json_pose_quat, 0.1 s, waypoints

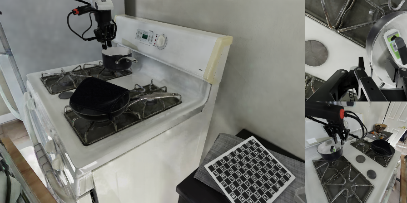R 610 280 173, 7 3 -100, 94 35 7, 40. Camera 72 -467 409, 66 54 -53, 65 -76 4
{"arm": {"position": [0.610, 0.280, 0.173], "rotation": [0.018, 0.571, 0.820, 0.032], "gripper": 0.040}}

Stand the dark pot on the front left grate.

{"arm": {"position": [0.609, 0.279, 0.162], "rotation": [0.022, 0.565, 0.824, 0.027]}}
